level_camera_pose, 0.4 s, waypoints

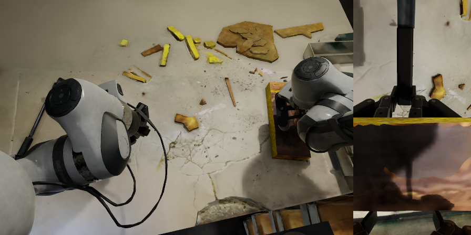R 462 733 317, 45 89 -2, 8 -1 100, 89. L -103 646 268, 22 95 24, 48 -31 82, 25. Camera 772, 0 90 43, 100 0 0
R616683329545589498508499600089 L474662317522595524548469582025

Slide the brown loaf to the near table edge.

R591684325539591484538500593089 L444655317544581538559441556000
